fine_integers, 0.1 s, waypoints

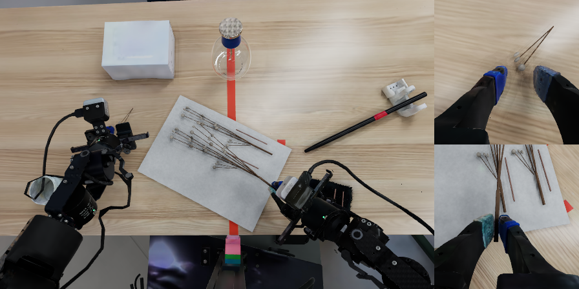R 185 -84 65, 48 60 -64, 78 -63 0, 3. L 332 266 18, 58 11 -81, 18 -98 -1, 27. Camera 146 -4 701, 20 5 -98, -1 -100 -6
18470,-8449,6548,-23012,-10962,-10813,334,33172,26609,1836,-29197,-2630,-9475,2735

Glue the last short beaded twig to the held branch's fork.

18429,-8411,6470,-23087,-10897,-10820,0,33372,26607,1236,-29216,-2601,-9471,2796
